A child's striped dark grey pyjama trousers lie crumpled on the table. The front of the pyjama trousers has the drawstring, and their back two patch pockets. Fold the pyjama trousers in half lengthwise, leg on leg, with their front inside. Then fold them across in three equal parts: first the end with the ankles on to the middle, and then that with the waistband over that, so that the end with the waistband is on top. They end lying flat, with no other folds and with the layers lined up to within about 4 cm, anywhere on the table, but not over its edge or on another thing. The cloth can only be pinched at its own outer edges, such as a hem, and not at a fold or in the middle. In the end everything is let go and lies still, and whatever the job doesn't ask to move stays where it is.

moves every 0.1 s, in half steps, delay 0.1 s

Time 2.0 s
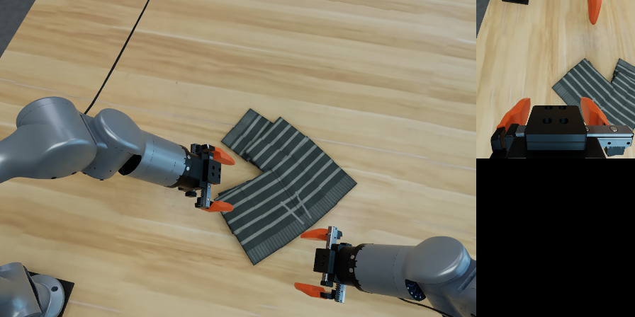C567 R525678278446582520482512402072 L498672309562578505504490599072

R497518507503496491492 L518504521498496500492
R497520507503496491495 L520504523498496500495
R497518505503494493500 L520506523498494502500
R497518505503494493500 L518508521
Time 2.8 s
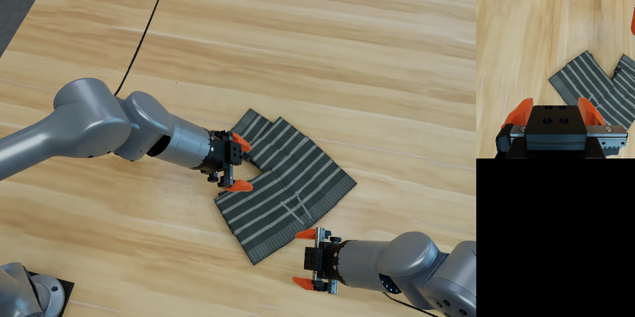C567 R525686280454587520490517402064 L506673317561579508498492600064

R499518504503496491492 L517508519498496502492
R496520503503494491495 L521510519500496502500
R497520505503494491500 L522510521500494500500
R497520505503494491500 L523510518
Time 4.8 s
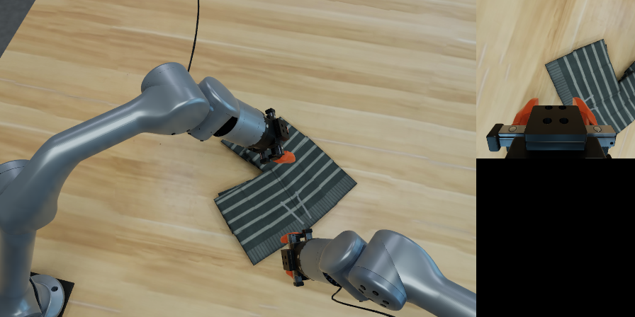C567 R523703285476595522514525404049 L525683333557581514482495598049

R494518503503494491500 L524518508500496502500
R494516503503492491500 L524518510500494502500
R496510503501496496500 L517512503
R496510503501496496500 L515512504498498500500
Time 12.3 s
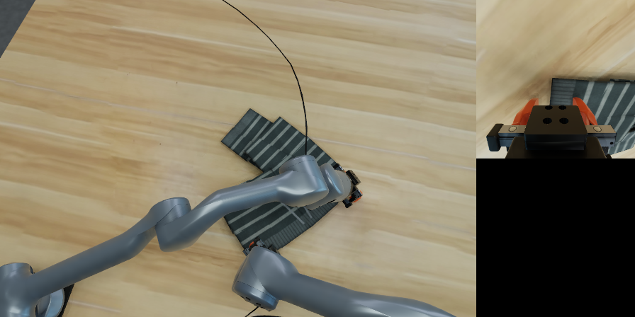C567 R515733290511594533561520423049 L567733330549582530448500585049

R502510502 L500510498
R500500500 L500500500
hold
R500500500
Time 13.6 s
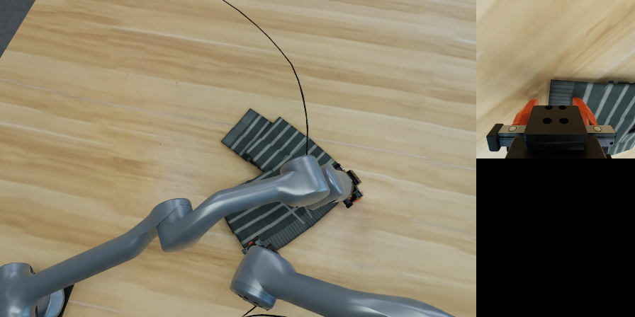C567 R515733291511594533561520423042 L568733330549582530448500585042

R500500500500500500465 L500500500500500500465
R500500500500500500484 L500500500500500500484
R502500500500500500488 L500500500500500500488
R502500500500500500488 L500500500500500500488
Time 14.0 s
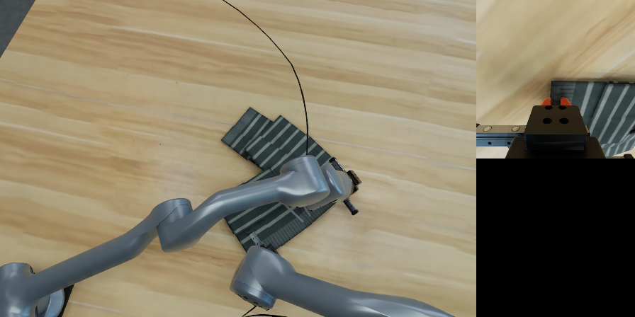C567 R515733291511594533561520423013 L568733330549582530448500585012

R500500500500500500488 L500500500500500500488
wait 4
R498486500502500502490 L498486500493500495490
R496472501505500503490 L496474501487500492490
R489450504510500509490 L489448508480498487490
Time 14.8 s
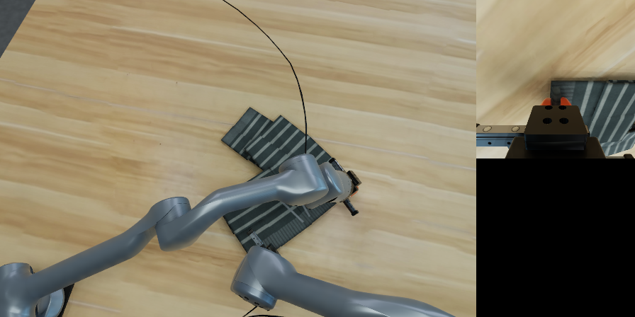C567 R515732291511594534561521423013 L568732329550582527448504585012

R483436505512500510490 L485432509473496482490
R465424510516498513490 L465416520474492480490
R448418515521496519490 L444412528477490482490
R437416513524492520490 L429408534481486485490
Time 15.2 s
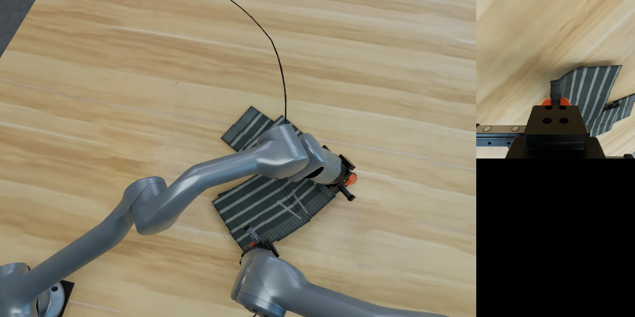C567 R510719292503590543559533426013 L563720331559579513447526581012

R437416511524490522490 L423412539484484487490
R439420508524486520490 L421416538488482488490
R442422506521484519490 L420418540490478488490
R444426503517484519490 L419420538490476488490
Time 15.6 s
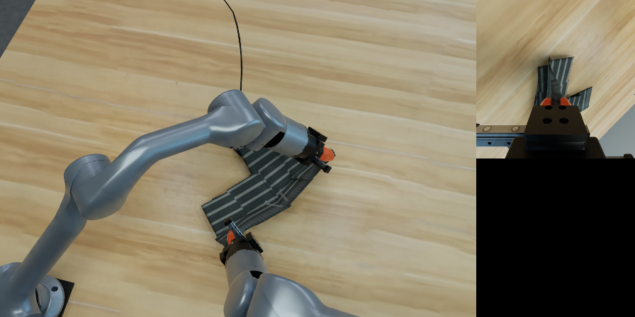C567 R497703295486581557558553438013 L547703338565575511441540570012

R446426505515482518490 L416422541490476488490
R448428507515480516490 L416424541489476486490
R450428504513480514490 L416424541489474486490
R454430504508480513490 L413426539487476482490
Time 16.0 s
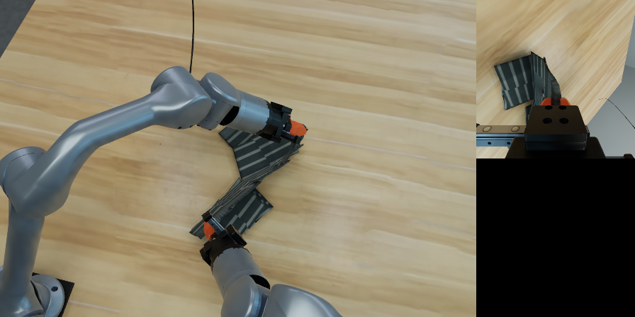C567 R487688296469572563559566453012 L530689345569571517434551555012

R452430506508480513490 L413426539486476478490
R461430509509480515490 L410428542488476478490
R466430506509480515490 L413424537488478476490
R475428506509482517490 L411424537488478476490
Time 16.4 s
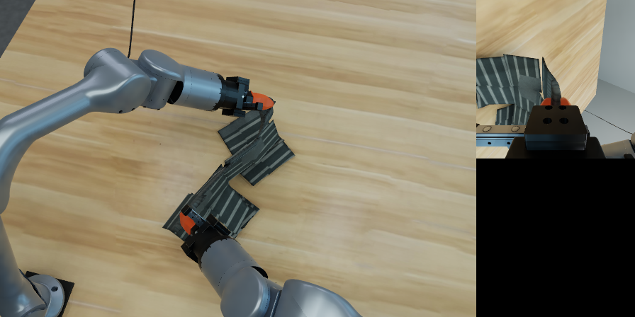C567 R477674297453564560558574466012 L513675353576562521435566538012

R476430504509482519490 L411424537490478475490
R487432504510482521490 L413424535491480473490
R491436506510484523490 L412424533491480471490
R493438509511486527490 L410424533491480471490
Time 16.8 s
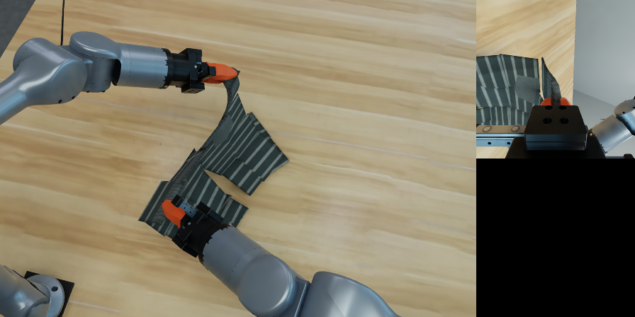C567 R472660297436552556551584480012 L496660359583549528445581522012

R493442509511486529490 L410424531491482471490
R488442514509488529490 L412424531493486471490
R483442517509490531490 L414424531493486471490
R479434518510492533490 L425416527493488473490
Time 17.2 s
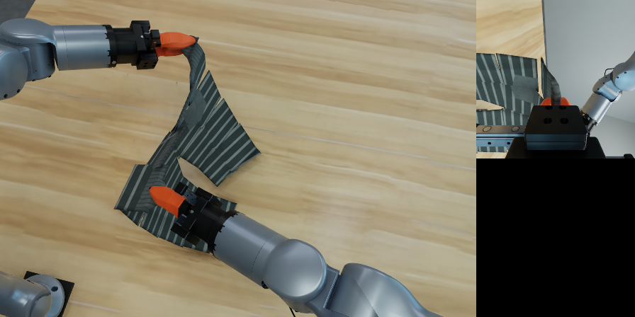C567 R468647299421532552533594491012 L479645365588532534462592511012

R481426517507494531490 L437406521496492474490
R490454512503498518490 L466438514499496484490
R497488507 L487480506
hold
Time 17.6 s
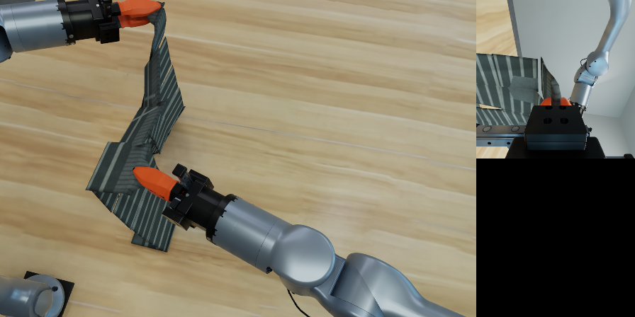C567 R465636301415517550517599496012 L469631368591520537476597506012

hold
hold
hold
hold
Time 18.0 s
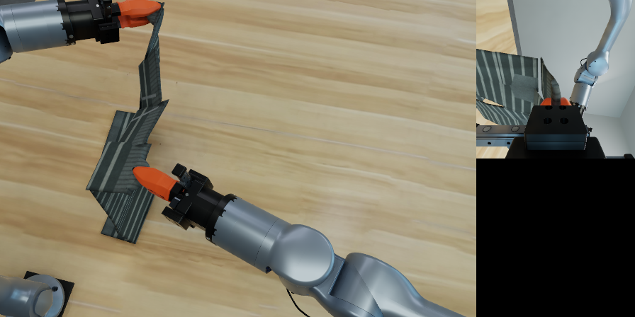C567 R465636301415517550517599496012 L469631368591520537476597506012

hold
hold
R535470492503500504490 L533468492500500498490
R568442484504500510490 L564436485499500494490
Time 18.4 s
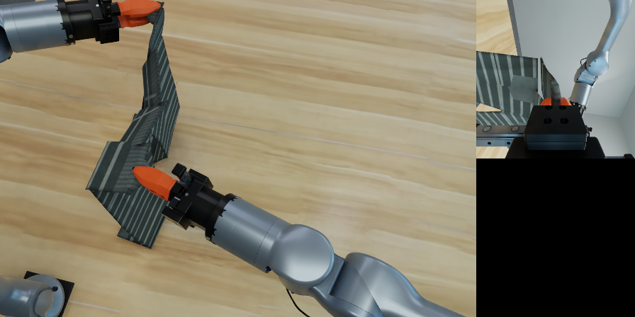C567 R466635301415516550516599496012 L470630368591520537476597506012

R520422497504500510490 L519420491501502494490
R455420512 L454422506
R423420515 L421422524
R421420515 L421422525
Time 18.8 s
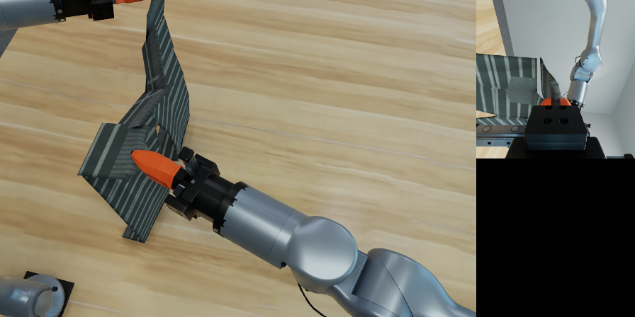C567 R466620302415512551512599497012 L469614367592518536479598505012

R419422516 L421422525
R421424515500500498490 L429428526501498504490
R451454508 L453454520
R482494501 L480494514
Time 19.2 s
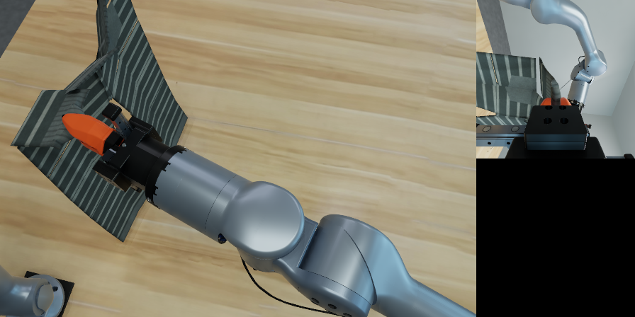C567 R452605305415513551513599497012 L455599370591519536478597505012

R500522498 L497520509
R508528497 L506528497
R508526497 L509526494
R508526497 L509526494
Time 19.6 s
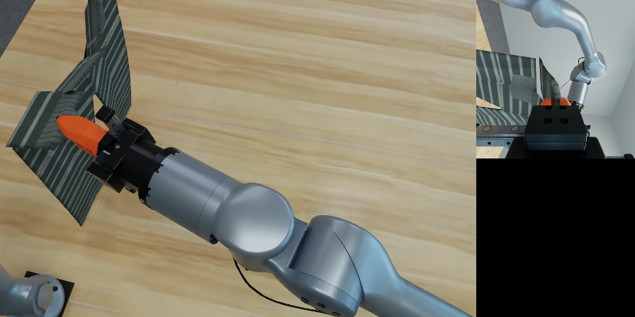C567 R451608305415512551513599497012 L454602372591519537478597506012

R508528499500500498490 L508528497
R508526499 L508528497
R508526499 L508528497500500502490
R508526497500498498490 L508526497
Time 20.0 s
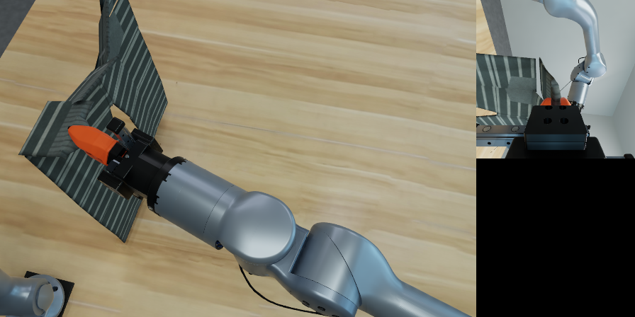C567 R452613305415513551513599497012 L455608372591519537477597506012

R510528498 L508526497
R510526498 L508526497
R508528499 L508526497
R508526497500500498490 L508528497
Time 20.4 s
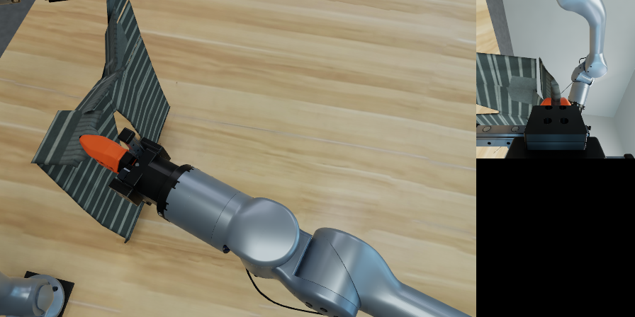C567 R453619304415513550514599497012 L457613371591519537477597506012

R508528499 L508528497
R516516497 L515518495500500502490
R524510496 L523508494
R527502493500500498490 L529504491
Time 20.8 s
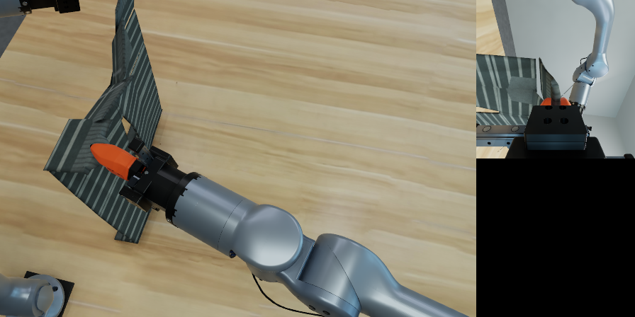C567 R456623304415514550514599496012 L459618371591520537476597506012

R527504493 L527506491
R525502494 L527506491498500502490
R525502494 L527504493
R527502493 L529504491
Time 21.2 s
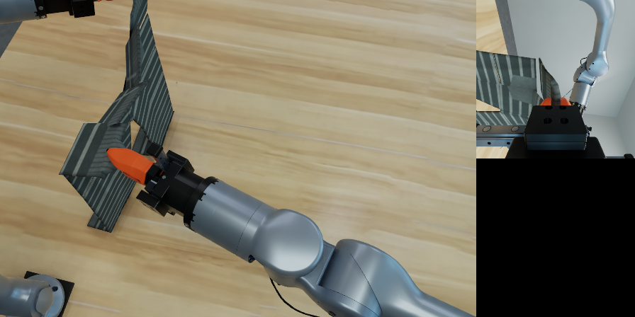C567 R461624303415515550515599496012 L464618370590521538475597506012

R527504493500500498490 L527504491
R528504495 L527504491
R525504494 L527504493500502502490
R527504493 L527506491
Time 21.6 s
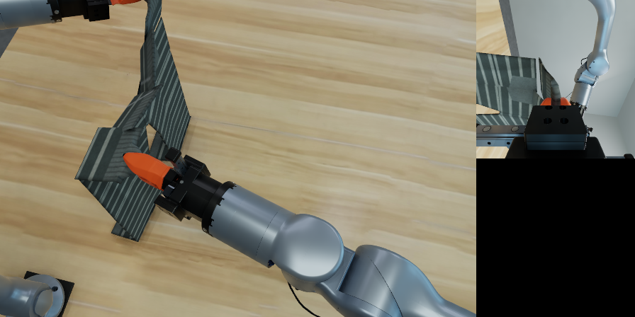C567 R466625301415516550516599496012 L469619368590521537475597506012

R527502493 L527506493
R522510496499500496490 L521514494500500502490
R514518498 L517520495
R512524498499500496490 L515524495
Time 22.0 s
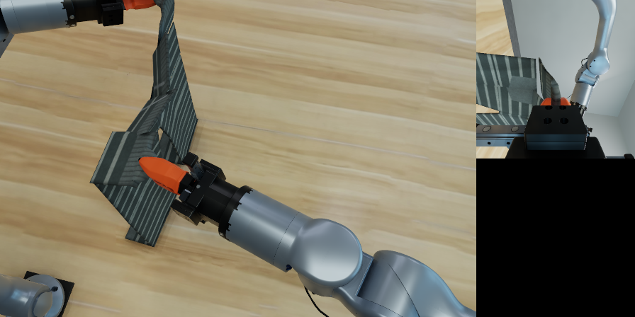C567 R470626300415517550517598495012 L474621367590522537474596506012

R511524496 L515526495501500504490
R511522496499500496490 L515526495
R512524498 L515524493
R512522498499500496490 L513524494500500502490
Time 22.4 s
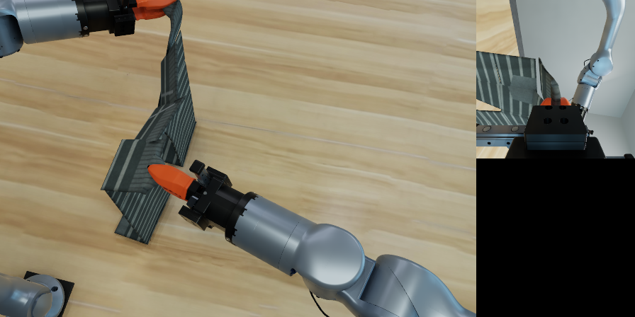C567 R472631300416519550519598495012 L476626367590523538472596507012

R512524498 L513524496
R517518495499500494490 L521520494501500504490
R523512494499500492490 L527516491501500506490
R523504494499500494490 L529512491501502506490
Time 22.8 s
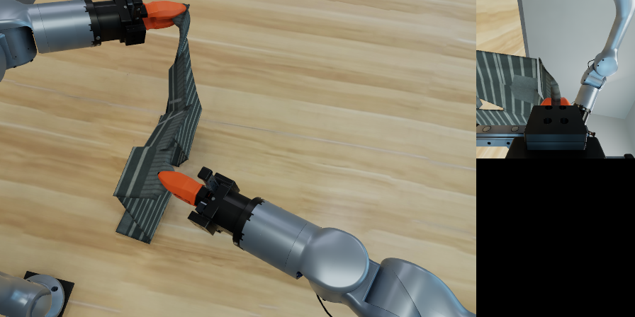C567 R475635299417523550523597494012 L480630366589525538470595507012

R523506494499500494490 L529510491
R525510494499500494490 L529512493501500506490
R525508494499498494490 L529512493501500506490
R526508496499498494490 L529512493501502506490
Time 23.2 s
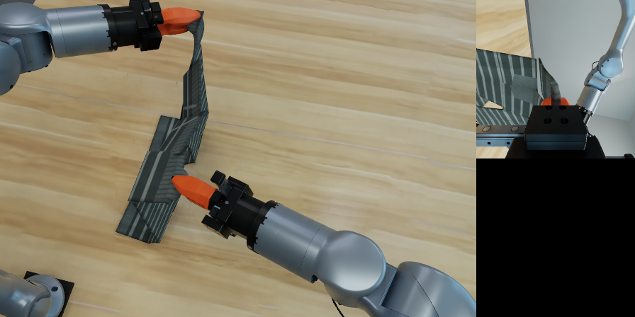C567 R479637298417526550527596493012 L485632365588528538467594508012

R522506496499500494490 L525510494
R522506496499500494490 L525510494501500504490
R521506494499500494490 L527512493501500506490
R524506496499500492490 L529512491501502508490
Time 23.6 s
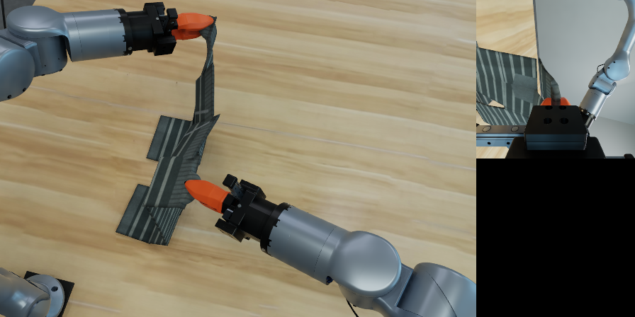C567 R484638297418531549531595492012 L490634363587530538464593509012

R523508494499500492490 L529512491501500508490
R523504494499500494490 L529510493501500506490
R523506494499500492490 L531512491501502506490
R524506496499500492490 L529514493501500508490
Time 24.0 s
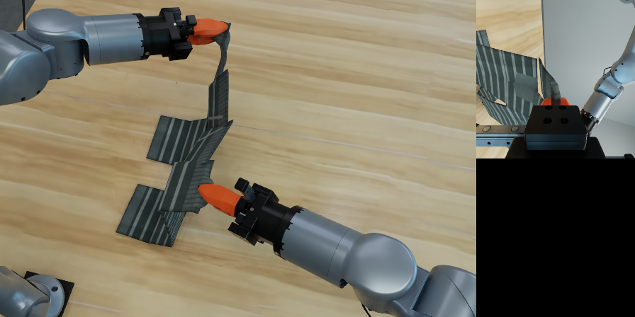C567 R488640296420536549536593491012 L495636362586534539459591510012

R520502497499500494490 L525510494501500506490
R517508495499500494490 L523512492501502504490
R515512495499500494490 L521520494501502506490
R518516497499500494490 L523522494501500508490
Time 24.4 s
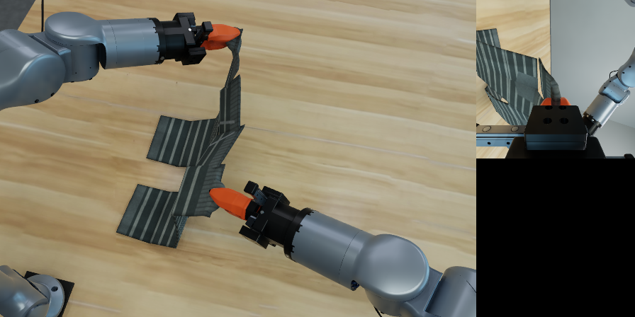C567 R492641295422540548540591490012 L500638361584537539456589511012

R520518497499500492490 L523522494501500506490
R519518495499500492490 L525522492501502506490
R517516495499500492490 L523524494501500508490
R518518497499500492490 L523522492501500506490
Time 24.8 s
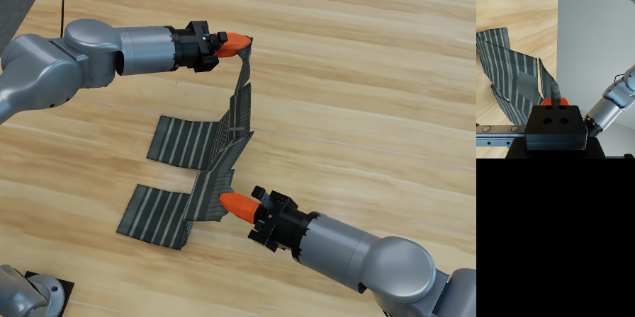C567 R495645294424544548545589489012 L504642360583540540452587512012

R516514497 L521518492501502506490
R514514498499500496490 L519518495
R513514496497500494490 L517516495501500504490
R513514496 L517516495
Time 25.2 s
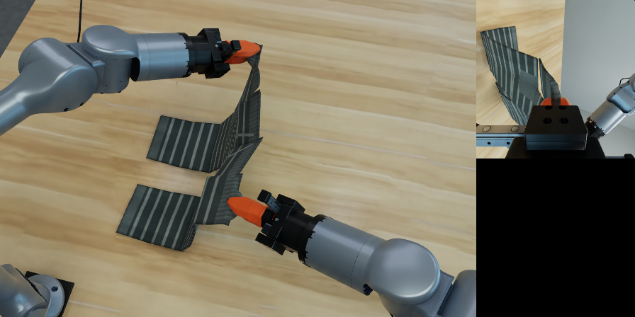C567 R498648294426548548548587488012 L508646359581543540449585513012

R510510498499500496490 L515514495501500504490
R510510498 L513514496
R510510496 L513512496
R510510496499500496490 L512512498500500502490
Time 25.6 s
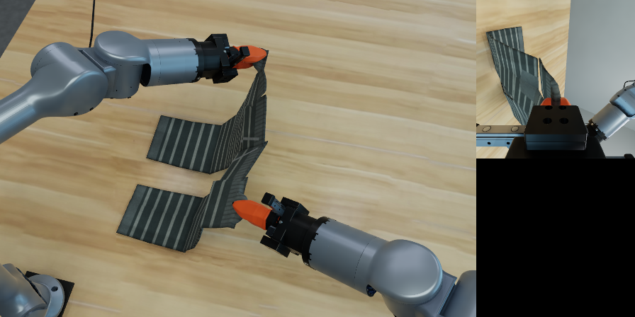C567 R500650293427550547550586488012 L511648358580544540448584513012

R508508499 L510512498
R506504499 L510510496501500504490
R508506499 L510510496
R508508499499500496490 L510508496
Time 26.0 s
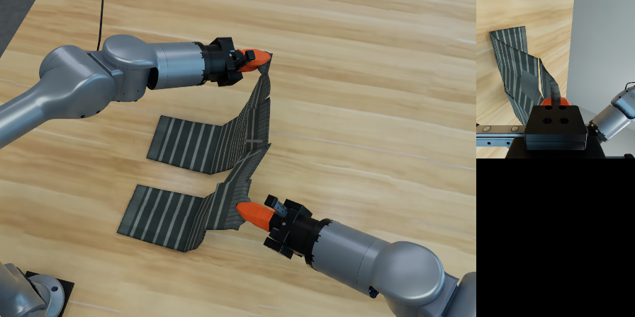C567 R501651293428551547552585487012 L513650358580545540446583513012

R508508499 L508508499
R506504499 L508510499
R506506499 L508510497500500502490
R506506497500498498490 L508510497
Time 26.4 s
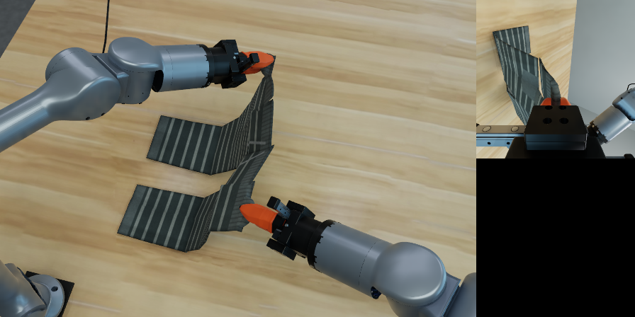C567 R503653293429552547553584487012 L514651358580545540446583513012

R506508497 L510510496499502504490
R508506499499500496490 L510510498
R508506499 L510508498
R504502499 L506506499
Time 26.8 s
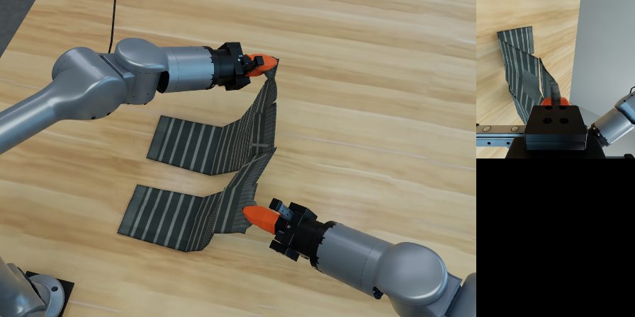C567 R504654292430554547555583487012 L515652357579547540445582513012

L504504497
hold
hold
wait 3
R506508497499500496490 L508510499503500504490
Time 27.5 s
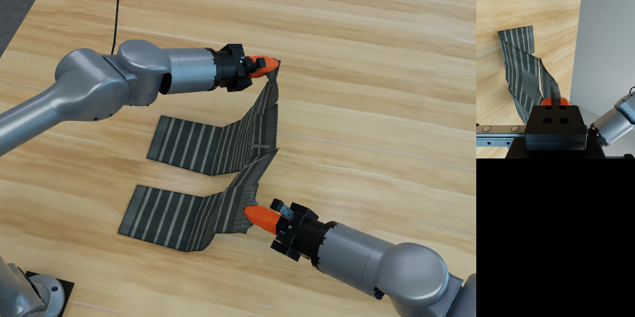C567 R504654292430554547555583487012 L516653357579547540444582514012

R511516496499500492490 L516518497503500508490
R513518496499500492490 L523522494501500508490
R514518498499500492490 L523520494501500508490
R516520497496500490490 L521522492501500508490
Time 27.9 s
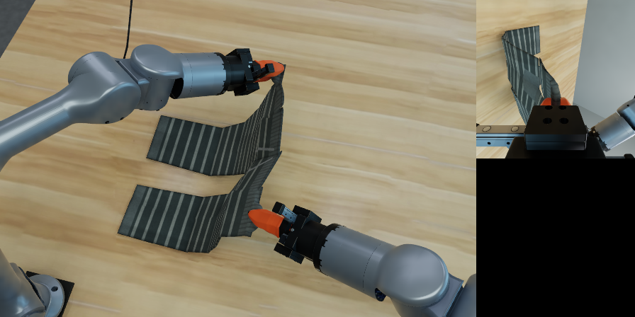C567 R506657292432557546559580486012 L519656357576550541441579514012

R514518498496500490490 L521520492501500508490
R512516498499500492490 L523522492501502508490
R512516498499500494490 L519518495501502506490
R514518498499500492490 L517518495501500506490
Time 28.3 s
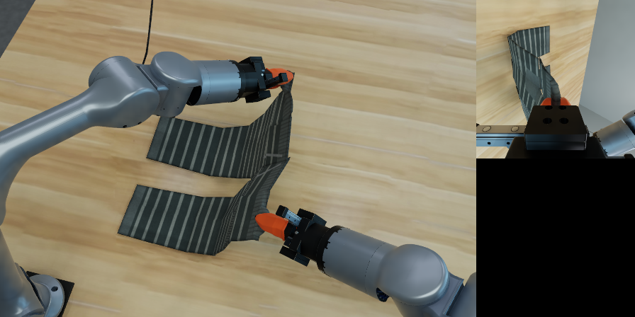C567 R509661291436562545563576485012 L523660356574553541437576515012

R514518498499502492490 L519518495501500506490
R514518498499502494490 L523522492501502506490
R513520494497500492490 L521522494501500506490
R513520496497500492490 L521522494501500506490
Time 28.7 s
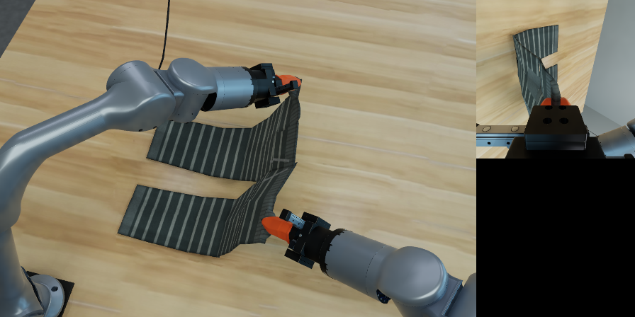C567 R512664290440566545567572484012 L527664355572556542434573516012

R514518498499500494490 L521522494501500506490
R516522497499500492490 L521522494501500506490
R514518498499500492490 L519520493501502506490
R514518498499500494490 L519520493
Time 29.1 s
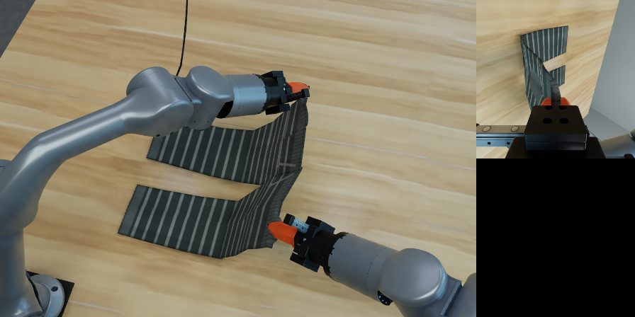C567 R515668290443569544571569483012 L531668354569558542431570516012

R518520497497500492490 L519520495
R520520497497500492490 L519520495
R516518497499500494490 L519522495
R517522495499500494490 L521524494500500502490
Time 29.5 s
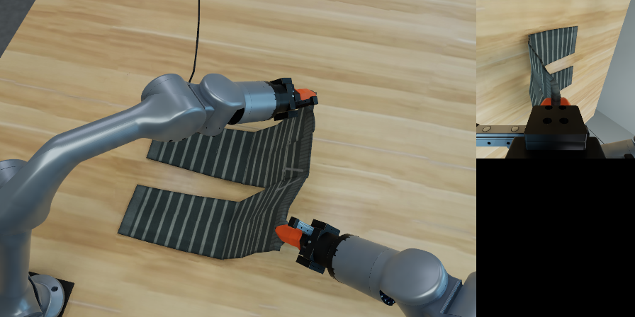C567 R518672289446573543574565482012 L535672353569559542430570517012

R517520495499500492490 L521524494
R518520497499502492490 L521522494
R516518497499500494490 L518518497
R517520495497500494490 L517520495
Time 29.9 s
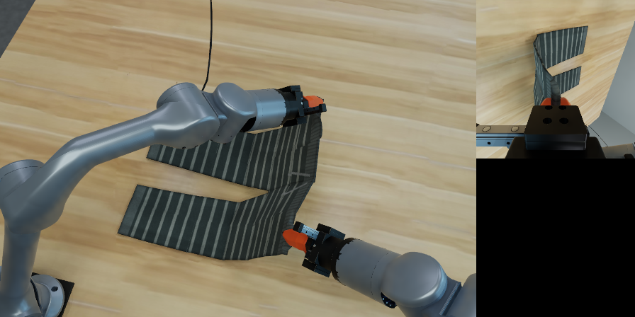C567 R521676288450576542577561482012 L539677352569559542430569517012

R519520495497500492490 L519520495
R521522494499500492490 L521522494
R522522496499500494490 L521522494
R522522496499500494490 L519522495
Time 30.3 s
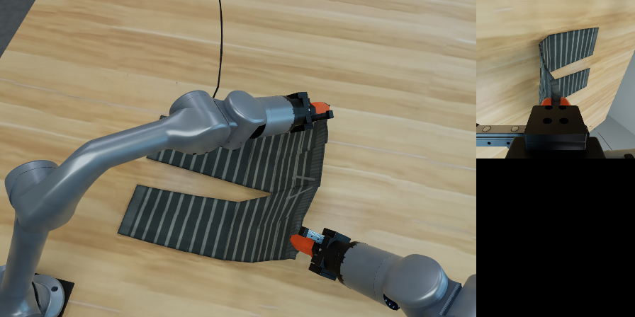C567 R525680287453578541580557481012 L543681351568559542430569517012

R521520494499502492490 L519522495
R521520494499502492490 L519522495
R517518495497500494490 L519520495
R517520495497500494490 L519518495
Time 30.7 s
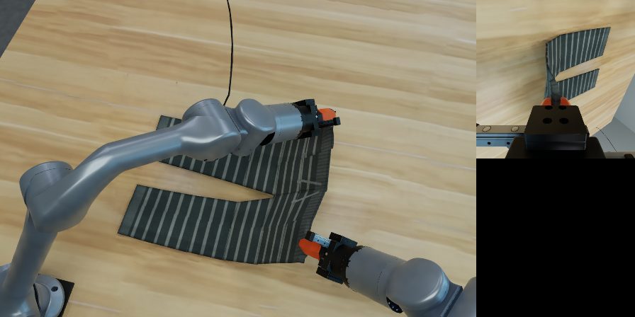C567 R530684286457581540582553480012 L547685350568559542430569517012

R519522495499500492490 L519520495
R521522494499500492490 L519522495
R519522495499500494490 L519522495
R522522496499500492490 L521522494
